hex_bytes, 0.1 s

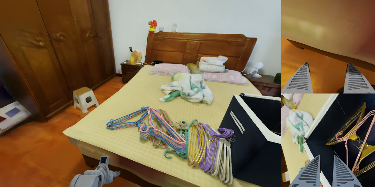R 711 322 443, -9 83 55, 38 54 -75, 40. L -201 849 392, 1 86 50, 100 0 -1, 119. Base. Camera 748, 0 50 86, 100 -1 0

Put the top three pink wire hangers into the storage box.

done
